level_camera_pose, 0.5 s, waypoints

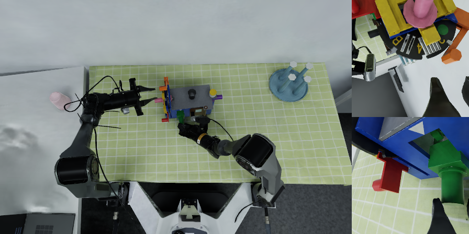R -21 965 295, -62 53 58, 74 65 19, 29. L -139 779 372, 81 45 38, -20 -40 89, 28. Camera 999, -5 94 33, 100 6 0
R495741324438553558574565519029 L465695343581545538480460589028

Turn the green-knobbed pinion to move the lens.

R496741324438553558572567516015
